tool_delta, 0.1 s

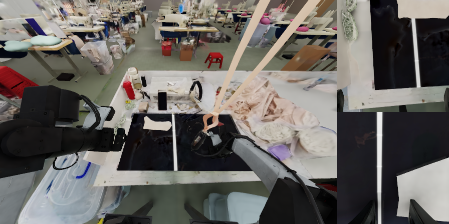R 274 605 159, -2 100 6, 100 1 6, 35. L -209 329 146, 1 89 45, 100 1 -6, 98. Camera 629, 1 78 63, 100 -1 0

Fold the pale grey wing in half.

R506504502499503501492
